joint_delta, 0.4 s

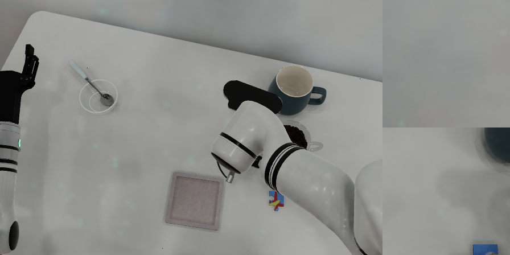R joints 76 118 -155 -34 60 52 77, 421 -59 15, 29 -6 -96, -20 -98 0, 42. L joints -26 -119 31 -2 31 78 -10, 474 393 193, 97 21 16, 20 -98 6, 62. Camera 119 -14 803, 41 8 -91, 19 -98 0

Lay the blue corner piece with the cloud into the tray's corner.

R498501499501499498500502
